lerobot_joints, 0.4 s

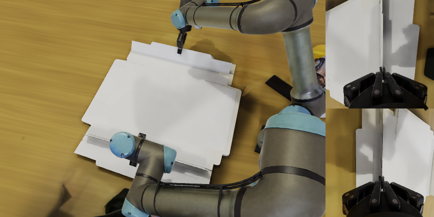R joints -112 -126 -82 -75 111 -32, 577 -514 71, -6 42 -91, -13 90 42, 3. L joints -84 -100 -122 -47 70 -1, 493 66 80, 5 -33 -94, -13 93 -34, 3. Camera 236 407 1070, 23 -48 -85, -90 -43 0
{"right_j1.pos": -112.3, "right_j2.pos": -126.0, "right_j3.pos": -82.4, "right_j4.pos": -74.7, "right_j5.pos": 111.2, "right_j6.pos": -31.9, "right_grip.pos": 4, "left_j1.pos": -83.7, "left_j2.pos": -100.4, "left_j3.pos": -122.2, "left_j4.pos": -46.8, "left_j5.pos": 69.7, "left_j6.pos": -1.0, "left_grip.pos": 4}

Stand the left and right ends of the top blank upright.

{"right_j1.pos": -110.5, "right_j2.pos": -122.0, "right_j3.pos": -85.0, "right_j4.pos": -73.3, "right_j5.pos": 108.1, "right_j6.pos": -29.3, "right_grip.pos": 0, "left_j1.pos": -86.2, "left_j2.pos": -98.6, "left_j3.pos": -119.6, "left_j4.pos": -50.7, "left_j5.pos": 73.0, "left_j6.pos": -3.6, "left_grip.pos": 0}
